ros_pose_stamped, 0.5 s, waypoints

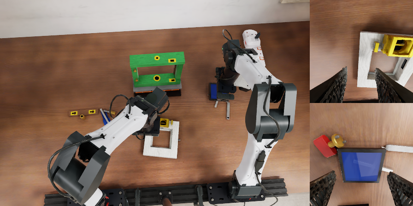R 406 -264 40, -1 1 -100, -99 12 1, 91. L 240 57 61, 1 -1 -100, -12 -99 1, 48. Camera 27 34 909, 36 -2 -93, -6 -100 -1
right_pose: {position: {x: 0.4058, y: -0.2642, z: 0.0402}, orientation: {x: 0.662, y: -0.750, z: -0.006, w: 0.000}}
right_gripper: {position: 0.0906}
left_pose: {position: {x: 0.2404, y: 0.0567, z: 0.0606}, orientation: {x: 0.998, y: -0.060, z: 0.004, w: 0.005}}
left_gripper: {position: 0.0476}

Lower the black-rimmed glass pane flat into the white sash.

right_pose: {position: {x: 0.4047, y: -0.2636, z: 0.0217}, orientation: {x: 0.662, y: -0.750, z: -0.001, w: 0.007}}
left_pose: {position: {x: 0.2402, y: 0.0570, z: 0.0605}, orientation: {x: 0.998, y: -0.060, z: 0.004, w: 0.005}}
left_gripper: {position: 0.0478}
